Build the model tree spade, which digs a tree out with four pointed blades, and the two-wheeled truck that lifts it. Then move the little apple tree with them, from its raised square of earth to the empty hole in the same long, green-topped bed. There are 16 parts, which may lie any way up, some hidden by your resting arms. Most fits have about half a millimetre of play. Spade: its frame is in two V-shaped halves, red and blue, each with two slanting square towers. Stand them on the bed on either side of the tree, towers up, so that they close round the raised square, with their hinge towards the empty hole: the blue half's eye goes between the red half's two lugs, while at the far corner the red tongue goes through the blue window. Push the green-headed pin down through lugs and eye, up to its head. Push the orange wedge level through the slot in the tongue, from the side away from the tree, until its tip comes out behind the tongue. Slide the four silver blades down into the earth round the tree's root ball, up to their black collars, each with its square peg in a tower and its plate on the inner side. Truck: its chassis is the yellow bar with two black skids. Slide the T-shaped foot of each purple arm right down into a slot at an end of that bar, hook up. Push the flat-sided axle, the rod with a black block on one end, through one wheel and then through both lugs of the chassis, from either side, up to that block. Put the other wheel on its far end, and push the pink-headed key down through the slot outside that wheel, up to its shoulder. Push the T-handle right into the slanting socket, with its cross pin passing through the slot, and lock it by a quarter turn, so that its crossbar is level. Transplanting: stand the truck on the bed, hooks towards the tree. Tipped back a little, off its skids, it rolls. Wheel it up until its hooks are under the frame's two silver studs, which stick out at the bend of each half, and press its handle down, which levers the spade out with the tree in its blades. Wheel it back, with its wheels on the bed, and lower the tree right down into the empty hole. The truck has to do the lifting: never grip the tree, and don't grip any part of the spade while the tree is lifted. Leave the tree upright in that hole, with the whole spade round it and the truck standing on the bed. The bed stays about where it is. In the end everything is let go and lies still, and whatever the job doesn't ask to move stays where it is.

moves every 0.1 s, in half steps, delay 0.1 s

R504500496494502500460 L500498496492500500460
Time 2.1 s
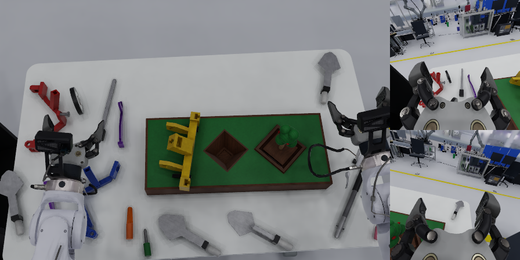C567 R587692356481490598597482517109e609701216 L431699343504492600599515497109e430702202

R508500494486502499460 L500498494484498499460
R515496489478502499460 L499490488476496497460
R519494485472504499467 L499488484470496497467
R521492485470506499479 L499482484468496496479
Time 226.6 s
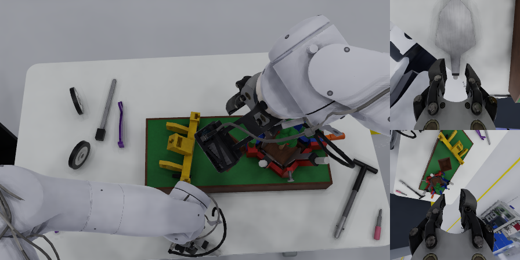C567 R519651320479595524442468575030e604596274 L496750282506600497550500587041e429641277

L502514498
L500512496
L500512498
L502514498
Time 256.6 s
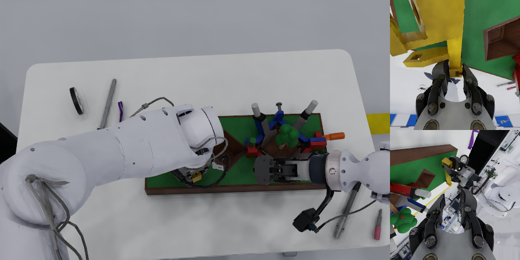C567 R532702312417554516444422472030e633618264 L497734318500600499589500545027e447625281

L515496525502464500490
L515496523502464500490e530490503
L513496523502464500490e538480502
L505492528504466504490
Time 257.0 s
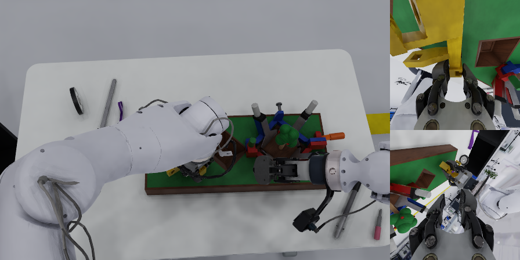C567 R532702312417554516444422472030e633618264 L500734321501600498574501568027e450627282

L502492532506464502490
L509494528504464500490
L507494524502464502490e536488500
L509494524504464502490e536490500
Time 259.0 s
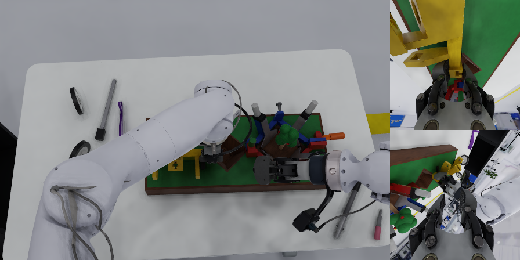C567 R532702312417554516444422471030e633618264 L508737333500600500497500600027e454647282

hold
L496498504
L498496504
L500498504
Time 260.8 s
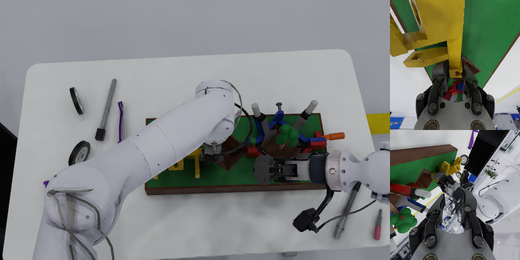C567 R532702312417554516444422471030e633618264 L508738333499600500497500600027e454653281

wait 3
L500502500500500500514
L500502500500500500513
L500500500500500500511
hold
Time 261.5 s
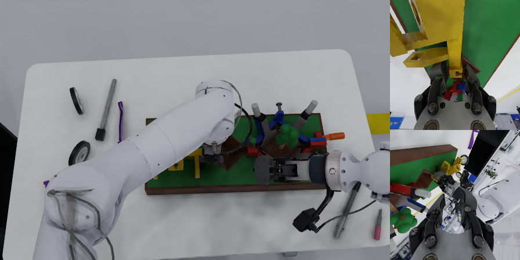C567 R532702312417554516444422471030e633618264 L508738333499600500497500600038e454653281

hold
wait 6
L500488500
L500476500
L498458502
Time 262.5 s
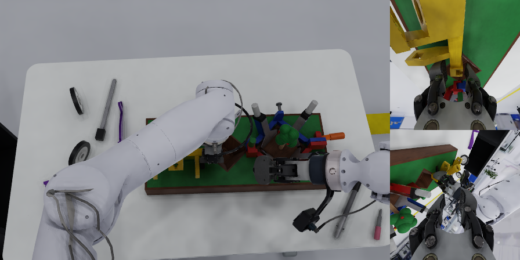C567 R532702312417554516444422471030e633618264 L508737333499600500497500600039e453652281

L498446500
L484444489502510500500e458486498
L469448477504518502500e440484495
L455460470502524502500
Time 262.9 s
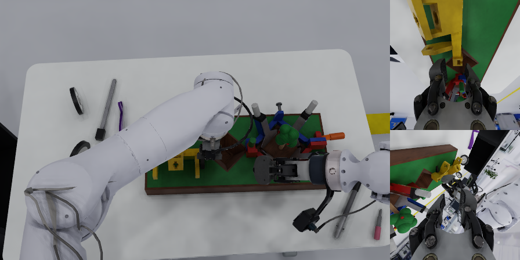C567 R532702312417554516444422471030e633618264 L506727331498600501501499600039e448648281

L447466467502530502500
L459480478504520502500
L459484482504524504500
L449482480504534504500e451456486
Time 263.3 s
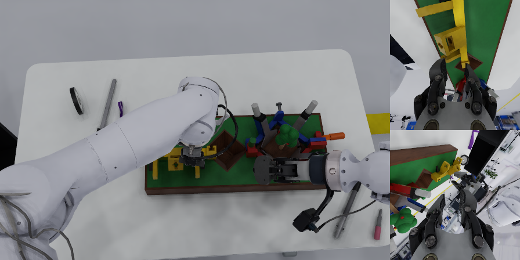C567 R532702312417554516444422471030e633618264 L496721326497600503519498598039e435644278

L437482487504534504500e447448481
L432484491504536506500
L438490495504534506500
L442492499504534504500
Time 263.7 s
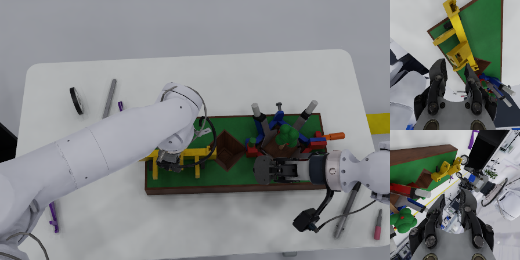C567 R532702312417554516444422471030e633618264 L485718323496600506544496590039e426636275

L434490507506536508500e511372486
L425492512506538510500e509400482
L425498516506536510500
L433502519504534508500
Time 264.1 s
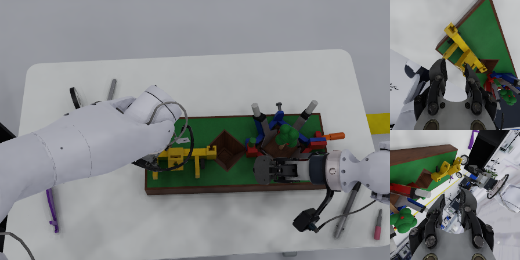C567 R532702312417554516444422471030e633618264 L474717325496599511566495575039e425617272

L445506521502534506500e492484490
L447506529504532506500e504476494
L446508537506534506500
L446512539504534506500
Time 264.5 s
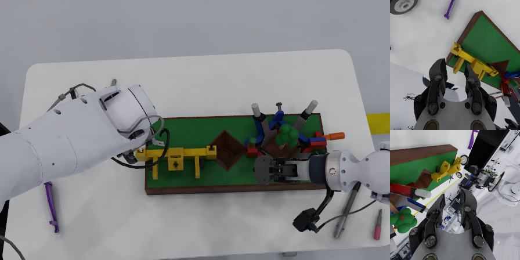C567 R532702312417554516444422471030e633618264 L463718330495599515584496554039e425614270

L448516546504532506500
L449518552504532506500e523502513
L453524554504532506500e525514517
L455526558504530506500
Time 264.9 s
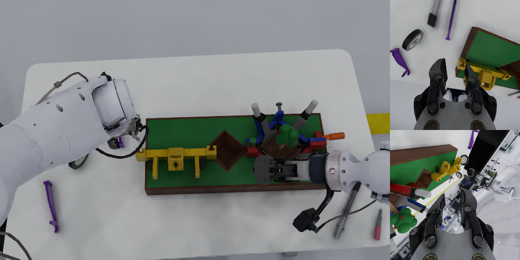C567 R532702312417554516444422471030e633618264 L453721340497598519595497531039e428614272

L468520539502518504500
L476526539502516504500
L480538547502520504500
L480536541502514504500
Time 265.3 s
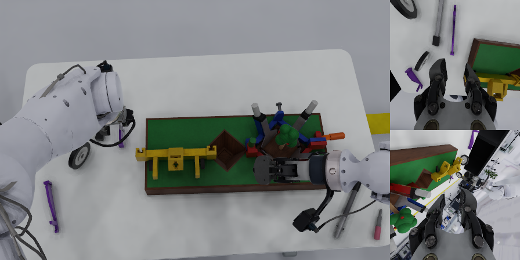C567 R532702312417554516444422471030e633618264 L448726350498598521599499514039e432619276

L487540523500506502500
L493544514500504500500
L496544508e502544506
L496536506
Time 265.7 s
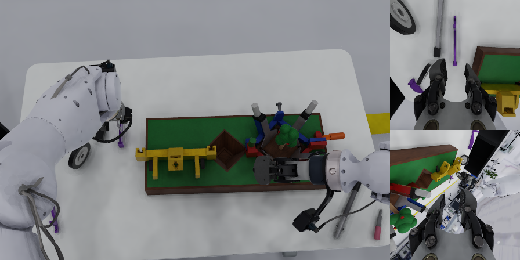C567 R532702312417554516444422471030e633618264 L446734355498598522600500508039e435628279

L500526506500500500500
L498520504
L500518504
L500518502
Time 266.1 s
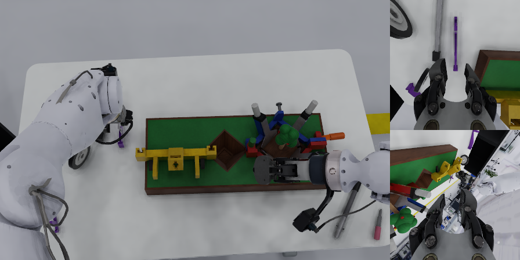C567 R532702312417554516444422471030e633618264 L445739356498598522600500508039e436633279

L500516502
L500514504
L500516504
L502510502
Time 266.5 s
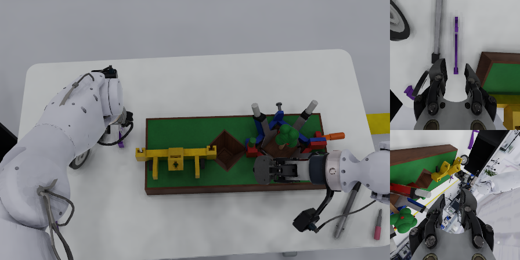C567 R532702312417554516444422471030e633618264 L445742356498598522600500508039e437636280

L502504500
hold
hold
L500506502502500500489
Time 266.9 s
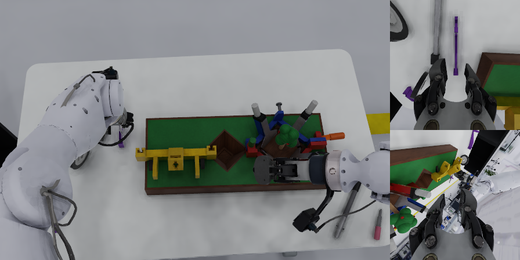C567 R532702312417554516444422471030e633618264 L445743356498598521600500508039e437637280

L500512504502500500489
L500514502500502500493
L502514502
L500514502
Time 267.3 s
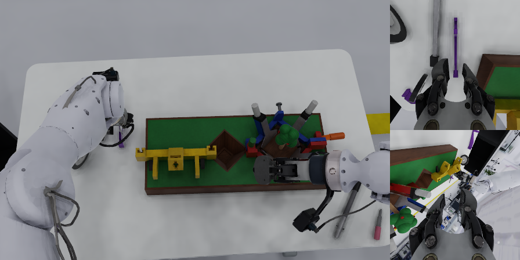C567 R532702312417554516444422471030e633618264 L445745357498597522600500507029e438639280

L500512502
L500512502
L500514502
L500514500
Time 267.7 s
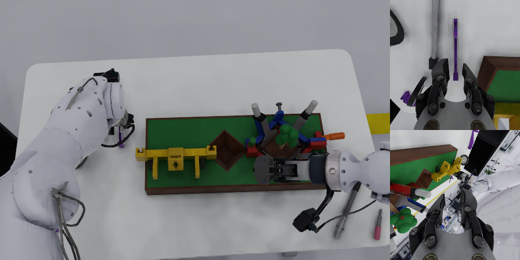C567 R532702312417554516444422471030e633618264 L445747357498597522600500507029e439641280

L500512502
L500514504
L500512502
L500514500
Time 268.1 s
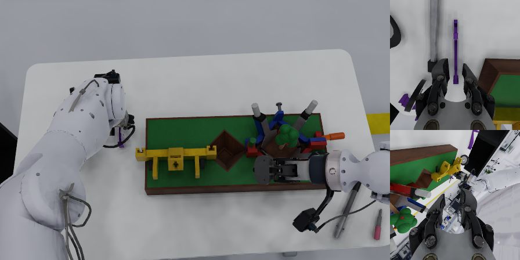C567 R532702312417554516444422471030e633618264 L445750358498597522600500507029e440644280

L502514504
L502512502
L500512502
L500514502
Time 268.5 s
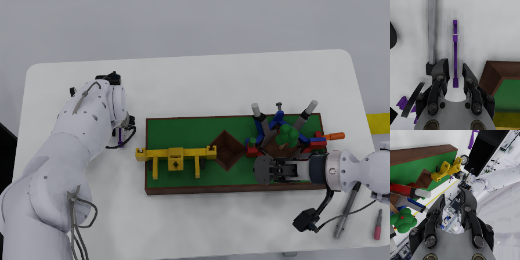C567 R532702312417554516444422471030e633618264 L445752358498597522600500507029e442647280

L500514502
L500508500
hold
hold
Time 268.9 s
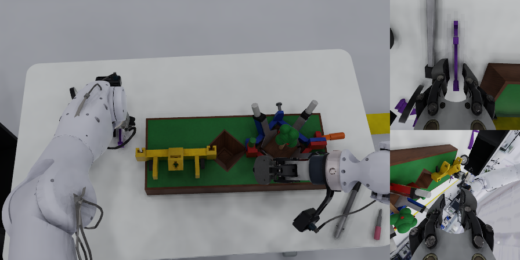C567 R532702312417554516444422471030e633618264 L445754359498598522600500507029e443650280

hold
L502500500500500500472
L500500500500500500472
L500500500500500500485
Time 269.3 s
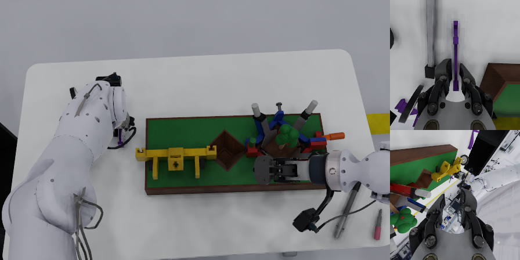C567 R532702312417554516444422471030e633618264 L445754359498598522600500507011e443650280

L500500500500500500495
L500500500500500500495
L500500500500500500495
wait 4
L500488500
L500474500
L498446502
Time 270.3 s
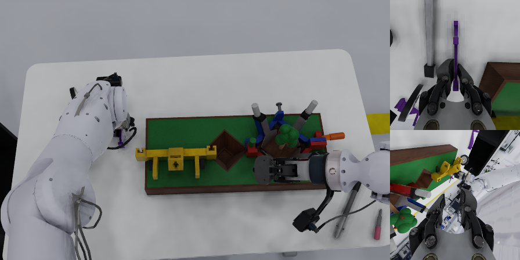C567 R532702312417554516444422471030e633618264 L445753358498598522600500507006e442648280

L498428502
L508412498
L516406491
L543416474504504500495e463420482
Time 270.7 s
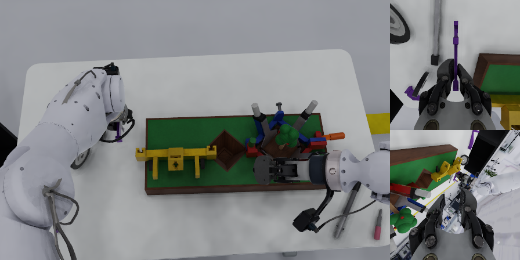C567 R532702312417554516444422471030e633618264 L446739357498598522600500507006e437635280

L564430461506506500495e465430478
L568458461502506496495
L545474474
L523486481502502500495
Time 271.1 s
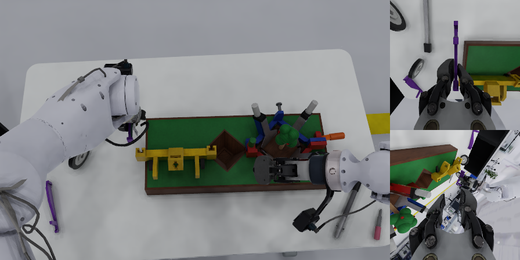C567 R532702312417554516444422471030e633618264 L457727351499597524600500505006e433622277

L521488487
L517492489
L512492493
L508500496
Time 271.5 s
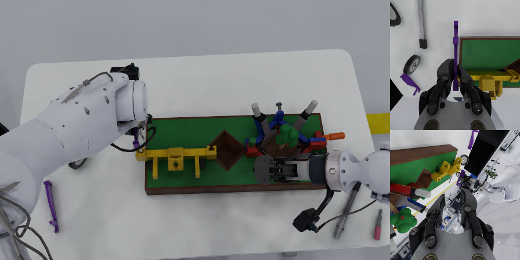C567 R532702312417554516444422471030e633618264 L461726348499597525600500504006e432620276

L504508498
L504512496
L506514494
L504508496
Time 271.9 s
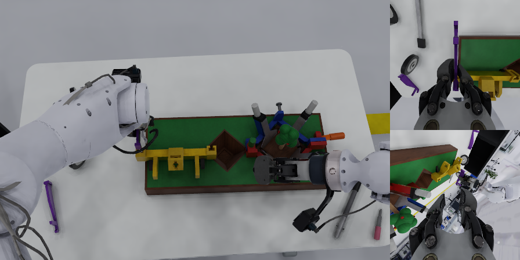C567 R532702312417554516444422471030e633618264 L462727347499597525600500504006e432620276

L502504498
hold
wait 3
L498502502502502500495
L498506500
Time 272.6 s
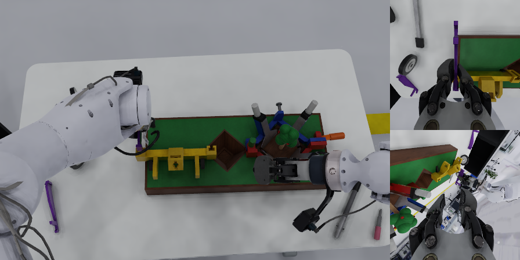C567 R532702312417554516444422471030e633618264 L462728347499597525600500504006e432621276

L498510498
L498512498
L496510500
L498510500
